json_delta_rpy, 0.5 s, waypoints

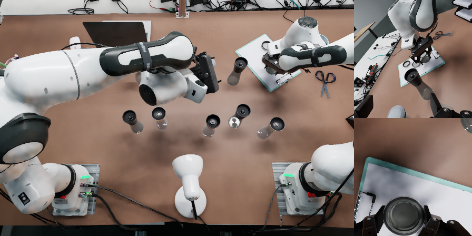R 556 -469 39, 0 1 -100, 66 75 1, 64. L 397 -122 318, 54 -68 -50, -82 -30 -48, 89. Camera -44 18 1044, 32 2 -95, -1 -100 -2

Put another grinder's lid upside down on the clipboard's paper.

{"right": {"position": {"x": -2.2, "y": 6.9, "z": -15.9}, "rotation": {"roll": 0.2, "pitch": 1.1, "yaw": 1.1}, "grip": 0.26}, "left": {"position": {"x": 1.4, "y": -0.5, "z": 0.9}, "rotation": {"roll": 0.4, "pitch": -1.0, "yaw": -0.9}}}
